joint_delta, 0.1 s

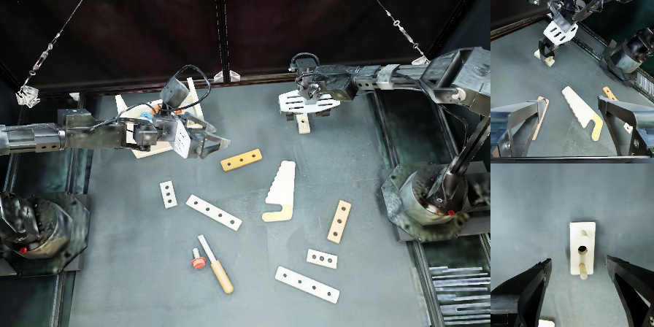R joints -41 11 28 -9 43 54, 263 -201 47, 18 2 -98, 3 -100 -2, 57. L joints 22 -7 40 57 -10 -82, 138 27 197, 19 -87 -45, -80 -40 44, 61. Camera -261 -4 898, 42 -3 -91, -8 -100 -1

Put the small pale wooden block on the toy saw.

R500518509494492510501
